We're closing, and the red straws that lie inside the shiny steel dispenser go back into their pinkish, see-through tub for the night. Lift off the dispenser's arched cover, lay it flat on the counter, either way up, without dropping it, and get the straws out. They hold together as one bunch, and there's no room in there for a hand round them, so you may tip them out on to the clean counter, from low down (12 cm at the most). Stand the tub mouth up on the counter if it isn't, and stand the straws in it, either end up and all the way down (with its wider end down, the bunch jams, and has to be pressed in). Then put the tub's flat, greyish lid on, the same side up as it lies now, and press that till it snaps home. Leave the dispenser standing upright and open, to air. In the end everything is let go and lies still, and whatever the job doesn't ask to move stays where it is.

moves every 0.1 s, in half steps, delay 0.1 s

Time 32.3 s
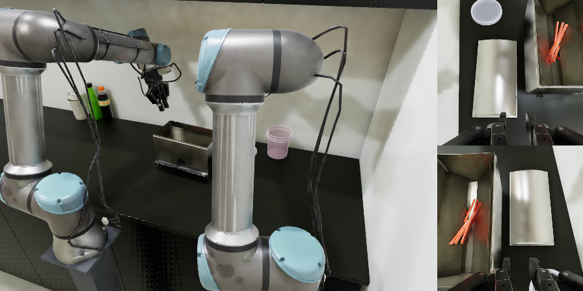C533 R494640513475596511542501591029 L438640539525596488458500409030

R482494464505500509500 L502494453497500490500
R482494464505500509500 L502494453497500490500
R482494464505502509500 L504494453497500490500
R482494464505502509500 L504494453497500490500
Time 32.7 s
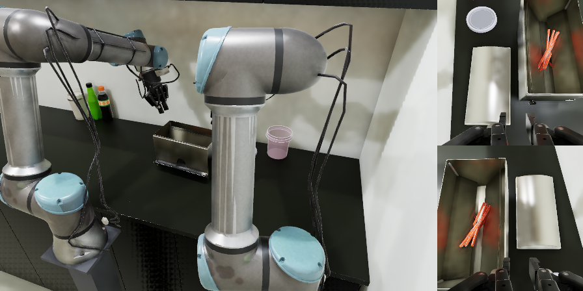C533 R491640508471595513542500591029 L439640533529595486458500409030

R482494464505502509500 L504494453495500491500
R482494464505500509500 L505494450495500491500
R482496464505500509500 L505494452495500491500
R482496464505500509500 L505494452497500490500
